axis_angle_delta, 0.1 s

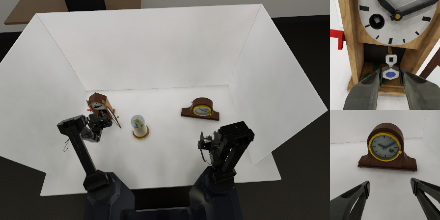R 251 -284 149, 94 -2 -33, -2 -100 0, 66. L 470 373 59, 96 -5 -28, 0 -99 16, 27. Camera -163 -31 1092, 53 -1 -85, -6 -100 -2

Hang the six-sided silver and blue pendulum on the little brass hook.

right gripper: 6.6
left position: 0.5 0.1 0.3; rotation: -0.65 -0.76 0.02 0.6; gripper: 1.7
